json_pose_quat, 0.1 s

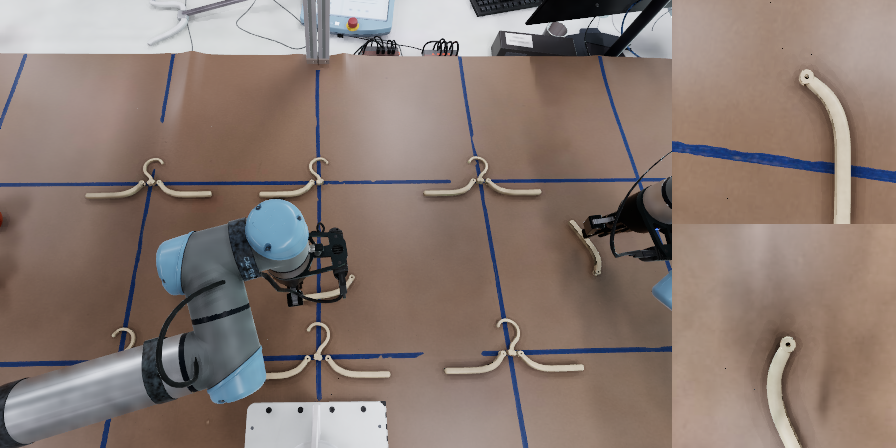R 442 -620 48, 5 0 -100, -4 100 0, 32. L 355 39 49, 0 0 -100, -99 -11 0, 33. Camera 190 -22 798, 36 -3 -93, -3 -100 2
{"right": {"position": [0.442, -0.620, 0.048], "rotation": [0.026, -0.018, 0.999, 0.000], "gripper": 0.032}, "left": {"position": [0.355, 0.039, 0.049], "rotation": [0.001, -0.746, 0.666, 0.000], "gripper": 0.033}}

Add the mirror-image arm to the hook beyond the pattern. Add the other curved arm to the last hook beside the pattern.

{"right": {"position": [0.440, -0.620, 0.045], "rotation": [0.026, -0.064, 0.998, 0.001]}, "left": {"position": [0.345, 0.019, 0.046], "rotation": [0.002, -0.746, 0.666, 0.000], "gripper": 0.032}}
